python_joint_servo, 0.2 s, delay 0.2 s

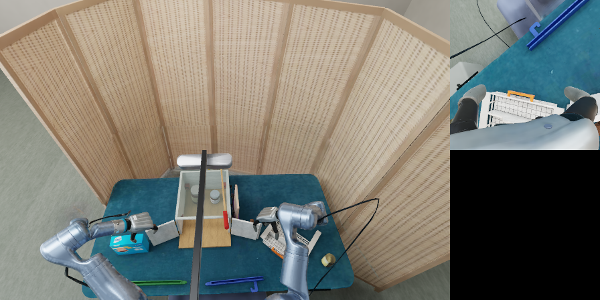R joints 96 -55 -63 -81 -108 72 57, 340 -243 237, -48 -8 -88, 50 80 -34, 95, tips 8 76 137, 1 158 143, -13 85 74, -31 81 76, -47 82 64. L joints -67 -37 32 -86 123 63 -28, 328 328 237, -17 10 -98, 55 -81 -18, 77, tips -13 75 132, -1 141 149, 13 71 73, 29 75 69, 47 77 66. Camera -111 -37 1283, 69 -1 -73, 0 -100 1
right.servo_j([1.681, -0.955, -1.099, -1.418, -1.884, 1.261, 1.000])
right.gripper.move(0.095)
right.move_thumb(0.008, 0.076, 0.137)
right.move_index(0.001, 0.158, 0.143)
right.move_middle(-0.013, 0.085, 0.074)
right.move_ring(-0.031, 0.081, 0.076)
right.move_little(-0.047, 0.082, 0.064)
left.servo_j([-1.172, -0.643, 0.563, -1.506, 2.146, 1.101, -0.496])
left.gripper.move(0.077)
left.move_thumb(-0.013, 0.075, 0.132)
left.move_index(-0.001, 0.141, 0.149)
left.move_middle(0.013, 0.071, 0.073)
left.move_ring(0.029, 0.075, 0.069)
left.move_little(0.047, 0.077, 0.066)

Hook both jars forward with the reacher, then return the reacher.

right.servo_j([1.681, -0.955, -1.100, -1.418, -1.884, 1.262, 1.000])
right.gripper.move(0.100)
right.move_index(0.001, 0.157, 0.143)
left.servo_j([-1.247, -0.621, 0.473, -1.681, 2.065, 0.984, -0.339])
left.gripper.move(0.045)
left.move_thumb(-0.013, 0.086, 0.122)
left.move_index(0.001, 0.126, 0.148)
